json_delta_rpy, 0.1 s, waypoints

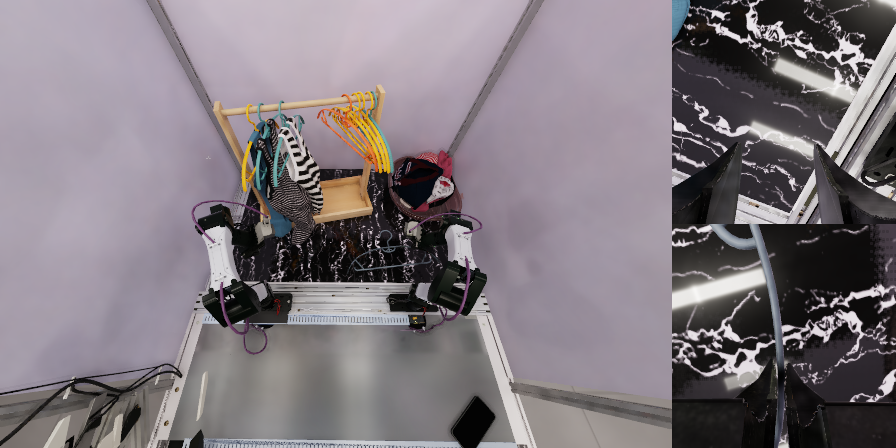R 215 -316 114, 22 56 -80, 96 -25 9, 5. L 173 333 180, 24 -43 -87, -92 -38 -7, 45. Camera -180 12 952, 52 1 -86, 1 -100 -1

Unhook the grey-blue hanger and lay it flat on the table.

{"right": {"position": {"x": -16.2, "y": 2.9, "z": -65.3}, "rotation": {"roll": 8.6, "pitch": 3.8, "yaw": -1.6}, "grip": 0.00}, "left": {"position": {"x": 0.6, "y": -0.3, "z": -0.3}, "rotation": {"roll": 0.3, "pitch": -0.1, "yaw": -0.2}, "grip": 0.52}}
